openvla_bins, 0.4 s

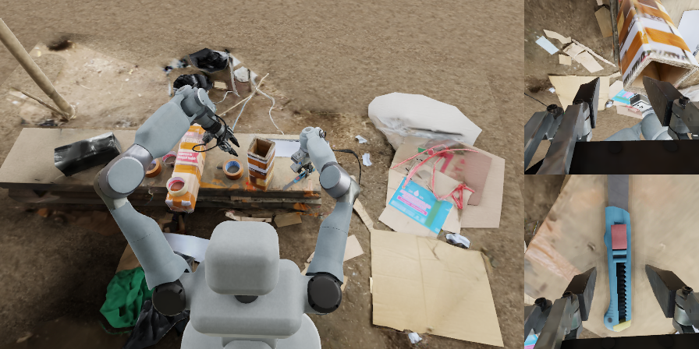R 208 -1 1557, 0 51 86, -65 -66 39, 51. L -101 -98 1212, 47 49 73, 10 -85 51, 44. Camera 1346, 0 -52 -86

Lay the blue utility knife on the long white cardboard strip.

128 128 128 128 128 128 26 128 128 128 128 128 128 114
